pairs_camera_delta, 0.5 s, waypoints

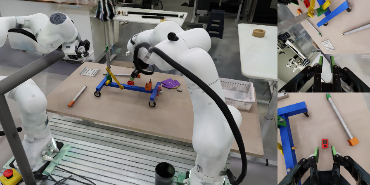R -31 -95 1529, -44 59 68, 46 -49 73, 38. L -307 -203 1378, 12 34 93, -73 66 -15, 21. Camera 829, 0 -83 -55

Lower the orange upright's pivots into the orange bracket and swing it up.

R: position x=+0 y=+1 z=+0 rotation rx=+0.0 ry=+0.2 rz=-0.2 | L: position x=-10 y=+3 z=+8 rotation rx=-2.7 ry=-0.8 rz=+0.0 grip=-1
